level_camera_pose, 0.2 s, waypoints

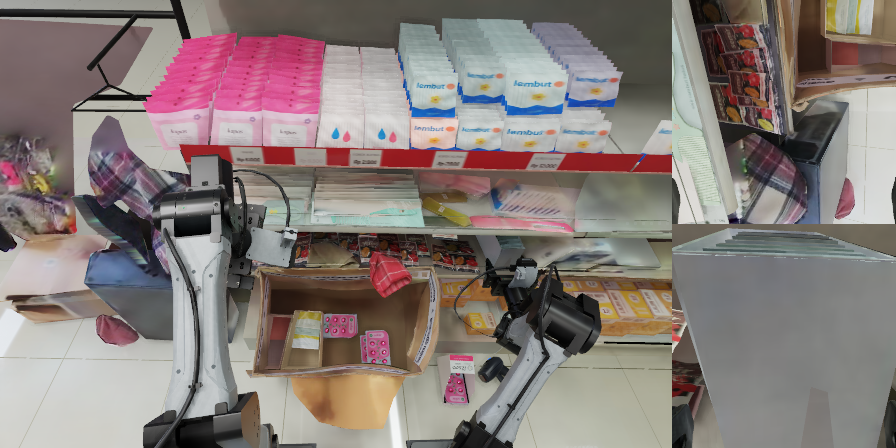R 494 811 527, 3 4 100, 100 -7 -3, 88. L -149 533 367, 8 91 41, -11 42 -90, 98. Camera 1268, 2 77 63, 100 -2 0
R623703382503504600600493497088 L463633342508591541489542410098

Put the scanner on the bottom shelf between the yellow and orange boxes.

R624698372503504600600493497088
